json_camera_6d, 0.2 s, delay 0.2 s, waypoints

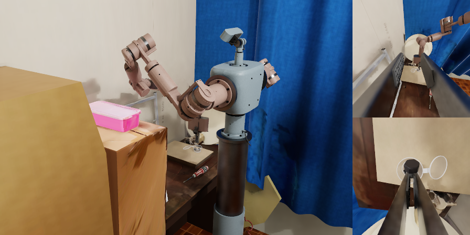R 153 171 2349, -3 95 30, -90 -15 40, 4. L -81 -178 1946, 41 3 91, 90 15 -41, 30. Camera 1089, 0 -94 -34
{"right": {"position": [0.153, 0.171, 2.349], "rotation": [-0.425, 0.259, -0.867, -0.905, -0.148, 0.399], "gripper": 0.004}, "left": {"position": [-0.081, -0.178, 1.946], "rotation": [0.153, -0.988, -0.035, 0.898, 0.154, -0.413], "gripper": 0.030}}

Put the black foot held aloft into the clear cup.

{"right": {"position": [0.159, 0.177, 2.356], "rotation": [-0.430, 0.264, -0.863, -0.902, -0.151, 0.404], "gripper": 0.001}, "left": {"position": [-0.082, -0.182, 1.942], "rotation": [0.155, -0.987, -0.033, 0.897, 0.154, -0.414], "gripper": 0.029}}
